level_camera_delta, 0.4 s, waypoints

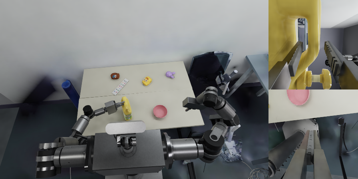R 367 1072 494, -23 97 4, 97 23 -6, 0. L -117 1213 629, 92 1 38, 1 -100 1, 30. Camera 1417, -2 85 53, 100 2 0

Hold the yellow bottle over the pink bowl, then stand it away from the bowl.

R500500500 L520500508500500499500
